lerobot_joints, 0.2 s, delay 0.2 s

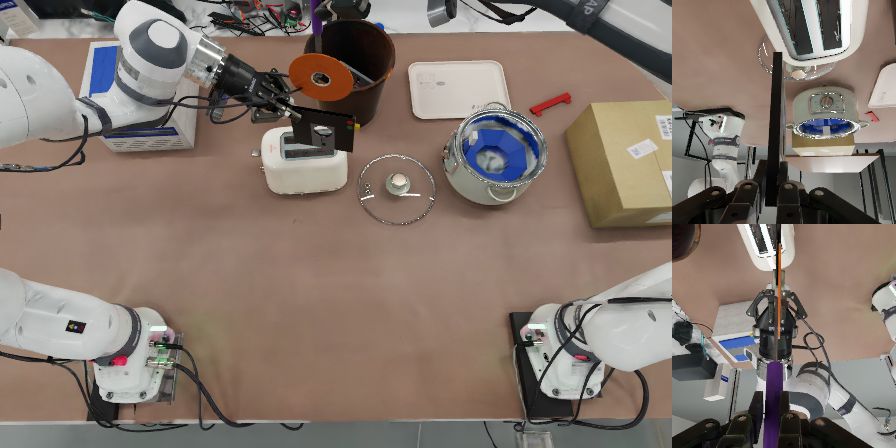R joints 30 -2 14 -91 33 125 133, 421 33 616, 9 73 -68, -99 13 0, 16. L joints -14 1 -14 -123 -68 119 -66, 432 102 342, -20 -81 -54, 98 -22 -4, 9. Camera -94 17 1061, 35 0 -94, -1 -100 -1
{"right_j1.pos": 29.7, "right_j2.pos": -2.3, "right_j3.pos": 14.3, "right_j4.pos": -90.7, "right_j5.pos": 32.9, "right_j6.pos": 125.0, "right_j7.pos": 132.6, "right_grip.pos": 18, "left_j1.pos": -13.5, "left_j2.pos": 0.7, "left_j3.pos": -14.3, "left_j4.pos": -123.5, "left_j5.pos": -67.6, "left_j6.pos": 118.7, "left_j7.pos": -66.1, "left_grip.pos": 11}

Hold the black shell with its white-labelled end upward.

{"right_j1.pos": 29.7, "right_j2.pos": -2.3, "right_j3.pos": 14.3, "right_j4.pos": -90.7, "right_j5.pos": 32.9, "right_j6.pos": 125.0, "right_j7.pos": 132.6, "right_grip.pos": 0, "left_j1.pos": -13.5, "left_j2.pos": 0.4, "left_j3.pos": -14.3, "left_j4.pos": -123.8, "left_j5.pos": -68.3, "left_j6.pos": 118.8, "left_j7.pos": -65.9, "left_grip.pos": 0}
